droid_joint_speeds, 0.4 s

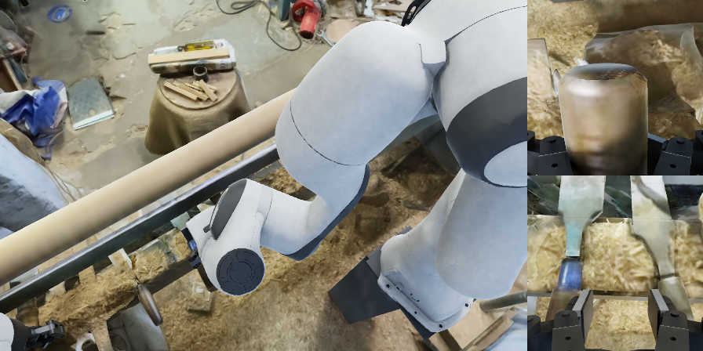R joints 30 12 24 -146 -81 153 82, 284 54 56, 46 0 -89, 3 -100 2, 40. L joints -31 -37 72 -168 59 138 127, 277 440 95, 0 0 -100, 11 99 0, 0. Camera 30 78 865, 37 -23 -90, -54 -84 -1

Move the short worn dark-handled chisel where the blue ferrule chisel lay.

[-0.07, -0.06, -0.08, -0.09, -0.31, 0.12, 0.10, 0.53, 0.00, 0.00, 0.00, 0.00, 0.00, 0.00, 0.00, 1.00]
